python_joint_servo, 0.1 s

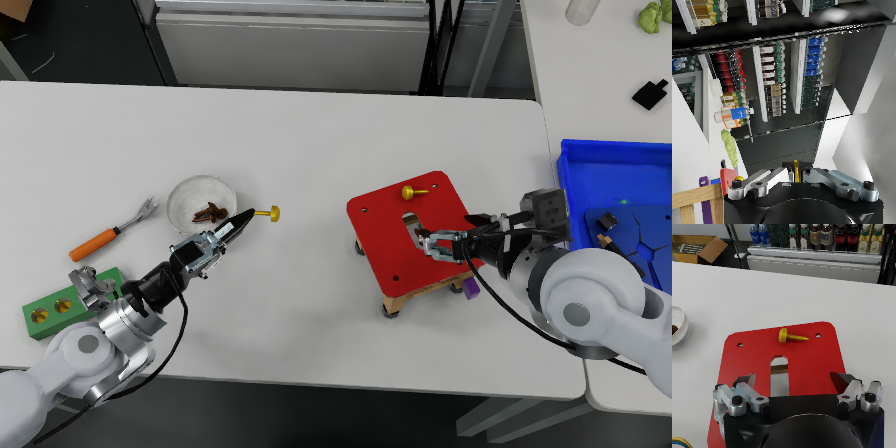R joints 34 29 -79 116 117 -25 31, 543 -115 176, 58 39 -72, 41 -90 -16, 84. L joints 43 -19 23 -108 -137 4 33, 509 158 234, 68 -71 18, -26 0 97, 5. Camera 167 14 896, 45 3 -89, 7 -100 0
right.servo_j([0.585, 0.509, -1.372, 2.019, 2.045, -0.437, 0.544])
right.gripper.move(0.084)
left.servo_j([0.743, -0.324, 0.403, -1.886, -2.387, 0.063, 0.578])
left.gripper.move(0.005)

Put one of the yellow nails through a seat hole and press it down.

right.servo_j([0.602, 0.524, -1.386, 2.014, 2.031, -0.476, 0.590])
right.gripper.move(0.090)
left.gripper.move(0.000)
